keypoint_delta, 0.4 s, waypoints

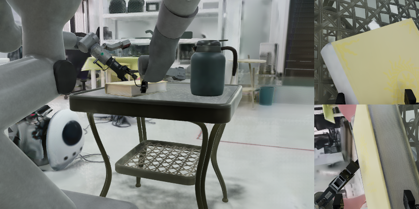R -59 102 1113, -17 26 95, 6 97 -26, 70. L -115 117 1266, 76 64 -6, 35 -49 -80, 70. Camera 500, 0 18 98, 100 0 0

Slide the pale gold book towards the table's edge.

R461499486493496501493505498 L534500494495499486504499489
